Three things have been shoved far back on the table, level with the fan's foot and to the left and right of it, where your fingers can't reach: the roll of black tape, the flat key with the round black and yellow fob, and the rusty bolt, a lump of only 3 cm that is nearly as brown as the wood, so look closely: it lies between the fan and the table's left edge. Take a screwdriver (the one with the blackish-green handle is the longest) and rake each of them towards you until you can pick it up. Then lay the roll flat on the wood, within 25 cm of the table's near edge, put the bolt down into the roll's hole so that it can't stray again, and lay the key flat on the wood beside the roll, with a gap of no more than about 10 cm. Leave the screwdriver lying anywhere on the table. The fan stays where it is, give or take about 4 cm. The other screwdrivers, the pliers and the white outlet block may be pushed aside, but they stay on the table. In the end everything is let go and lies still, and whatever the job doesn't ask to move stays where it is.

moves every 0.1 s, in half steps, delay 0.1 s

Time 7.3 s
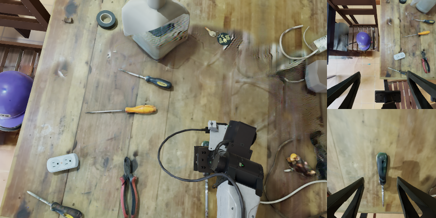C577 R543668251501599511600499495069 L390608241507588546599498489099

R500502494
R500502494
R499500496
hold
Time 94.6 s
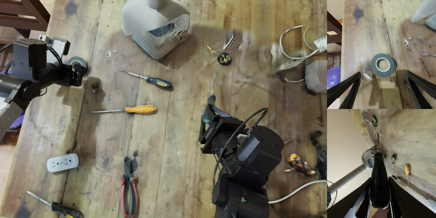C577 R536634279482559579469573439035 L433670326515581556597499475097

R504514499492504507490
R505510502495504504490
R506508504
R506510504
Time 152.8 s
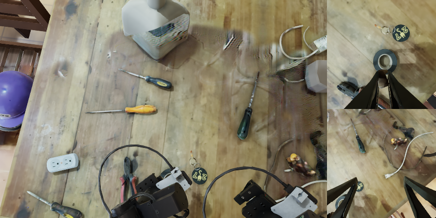C577 R572643226537583541573500432097 L510672231531592522559500420021

L526490512505500492500
L526490512505500492500
L526490512506500494500
L523492511506500494500
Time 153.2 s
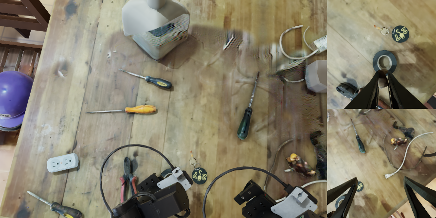C577 R572643226537583541573500432097 L512671232533592523559499419021

L515496507504500494500
L505500502
hold
L496504501
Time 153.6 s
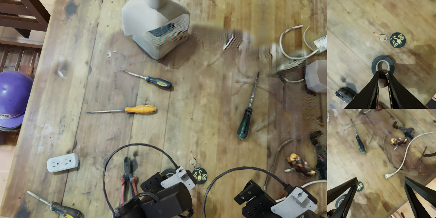C577 R572643226537583541573500432097 L514671233535590524559499419021

L496504499
L494504500
L494504500
L494504500
L496504499
L496502499
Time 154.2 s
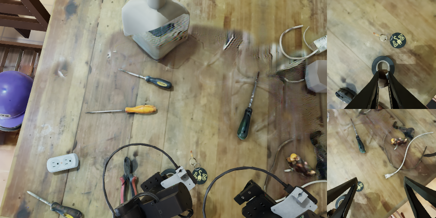C577 R572643226537583541573500432097 L514671233535591524559499419021

hold
hold
hold
hold
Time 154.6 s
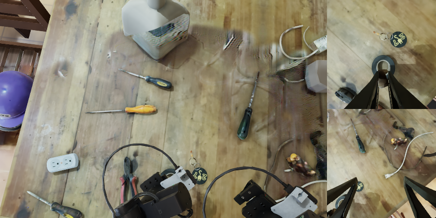C577 R572643226537583541573500432097 L514672233534591524559499419021

L503510501
L505520502
L506528504
L506530504
L505530502
L503528503
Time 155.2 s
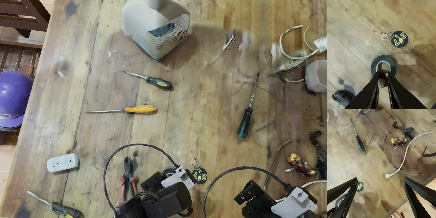C577 R572643226537583541573500432097 L514675233534591524559499419021

L506526504
L506526504
L505526502
L503522503
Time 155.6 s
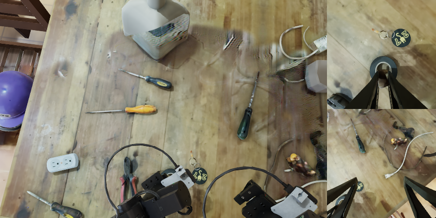C577 R572643226537583541573500432097 L514678233534591524559499419021

L503514503
L503510503500500500524
L503508503500500500524
L501508502501500502515
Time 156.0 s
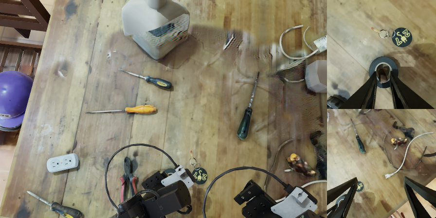C577 R572643226537583541573500432097 L514678233534591524559499419044

L501508502
L501508502
L503504501
hold
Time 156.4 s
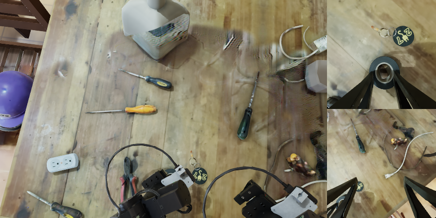C577 R572643226537583541573500432097 L514680233533591524559500419044

L504496501
L504494501
L504494501
L504494501
L503496501
hold
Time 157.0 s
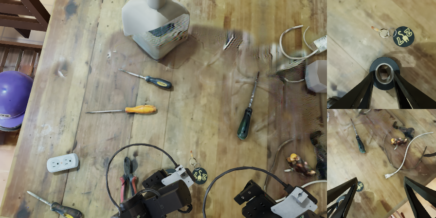C577 R572643226537583541573500432097 L515679233534591525559500419044

hold
L494460496
L492418495
L476386485498500501525
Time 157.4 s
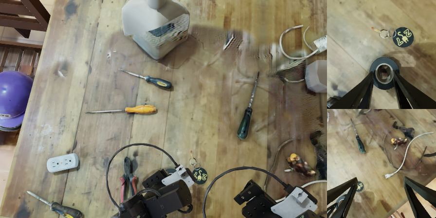C577 R572643226537583541573500432097 L514677233533591524559500419044

L460364478499500498525
L434354464499500498540
L423352458501500496530
L437398466499500498517
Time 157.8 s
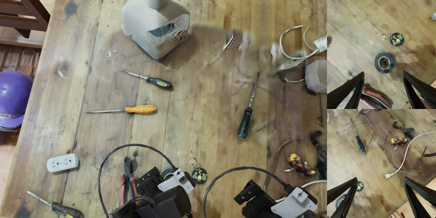C577 R572643226537583541573500432097 L509658231535590525559500419096

L454450474
L473492484496500506500
L478510487495500508500
L481508488496500506500
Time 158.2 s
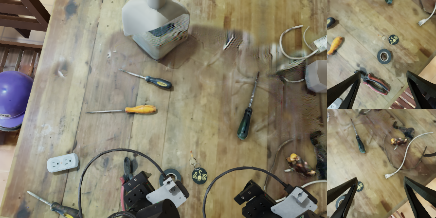C577 R572643226537583541573500432097 L505651229535590526559500419098

L483506489
L488502491
L494492494
L499486498
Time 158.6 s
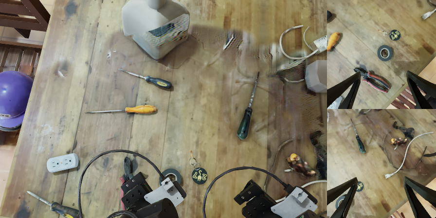C577 R572643226537583541573500432097 L504653228532591524559500419098

L501486497
L500486500
L500488500
L500492500
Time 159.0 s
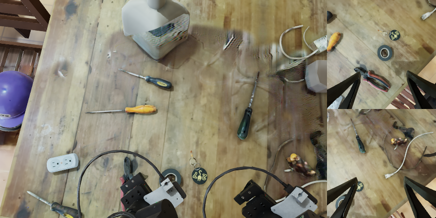C577 R572643226537583541573500432097 L504652228534591525559500419098

hold
hold
L500504500
hold
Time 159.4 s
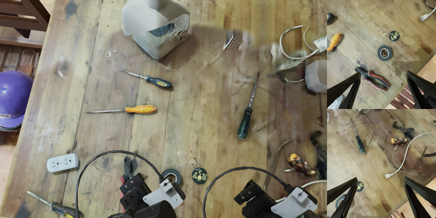C577 R572643226537583541573500432097 L503651228534591525559500419098

hold
hold
hold
hold
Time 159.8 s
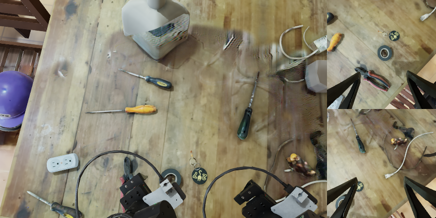C577 R572643226537583541573500432097 L503651228534591525559500419098

hold
hold
hold
hold
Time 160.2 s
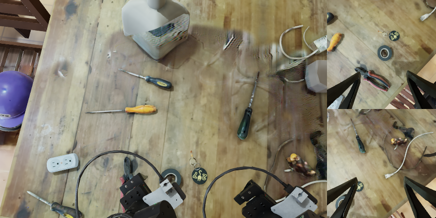C577 R572643226537583541573500432097 L503651228534591525559500419098

hold
hold
hold
hold
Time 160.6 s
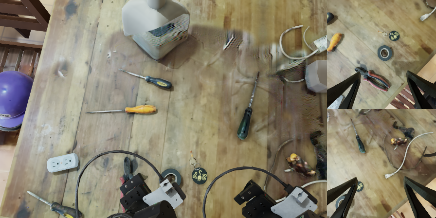C577 R572643226537583541573500432097 L503651228534591525559500419098

done
